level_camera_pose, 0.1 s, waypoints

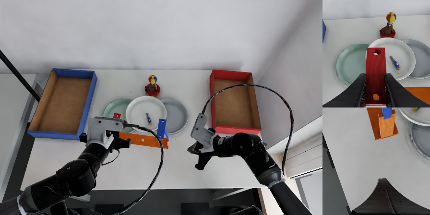R 129 684 211, -51 85 14, 41 10 91, 0. L -130 602 254, 15 59 80, 99 -6 -14, 24. Camera 850, 3 87 48, 100 -3 0
R532671303449585514541510591000 L468650314515559580599494486024

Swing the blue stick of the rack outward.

L464664305506561579600500493000
